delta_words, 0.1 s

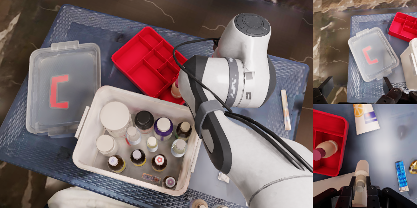R 155 821 272, -7 99 -10, 85 0 -52, 21. L -450 603 203, 16 86 48, 94 1 -34, 88. Camera 999, 0 95 30, 100 0 0

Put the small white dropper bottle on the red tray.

R left 2 up 2 near 3 tipnear 1 cw 1 close 21
